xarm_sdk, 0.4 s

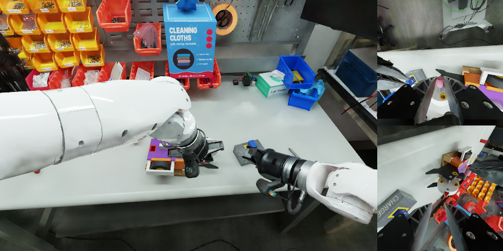R 458 -190 136, 72 49 -48, 3 67 74, 26. L 438 -67 139, 18 -32 -93, 16 94 -29, 13. Camera 96 17 658, 68 -8 -73, -12 -99 0
right.set_servo_cartesian([458.0, -190.4, 135.7, 123.1, 28.3, 141.5])
right.set_gripper_position(260)
left.set_servo_cartesian([438.2, -67.2, 138.9, -162.4, 12.9, 174.4])
left.set_gripper_position(137)

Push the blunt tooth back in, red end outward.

right.set_servo_cartesian([452.9, -208.4, 139.9, 128.2, 28.3, 149.3])
right.set_gripper_position(262)
left.set_servo_cartesian([432.7, -95.6, 124.8, -170.6, 13.7, 172.6])
left.set_gripper_position(0)
